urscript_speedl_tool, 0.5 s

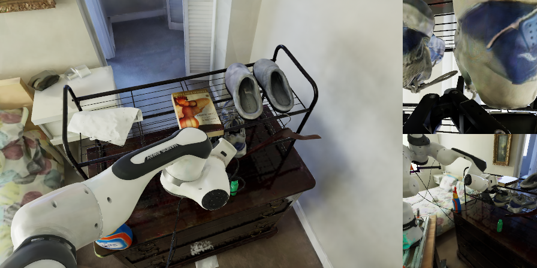R 15 754 546, -7 45 89, -100 1 -8, 71. Camera 997, 1 81 59, 100 -1 0

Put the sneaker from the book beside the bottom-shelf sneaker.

speedl(in_tool([0.000, 0.000, 0.001, 0.00, 0.00, 0.00]), a=5)
rq_move(167)
